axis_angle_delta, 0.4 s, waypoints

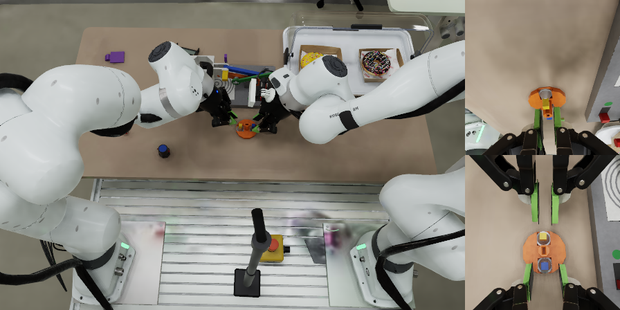R 363 -40 39, 2 50 -87, 100 -4 1, 38. L 366 40 63, -1 -50 -87, 100 -6 2, 18. Camera -208 25 1051, 42 1 -91, 2 -100 0

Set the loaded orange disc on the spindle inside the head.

right position: -0.2 0.3 3.4; rotation: -1.00 0.02 0.07 6.8; gripper: 3.8
left position: 3.1 11.2 8.8; rotation: 0.11 -0.46 -0.88 26.3; gripper: 1.9
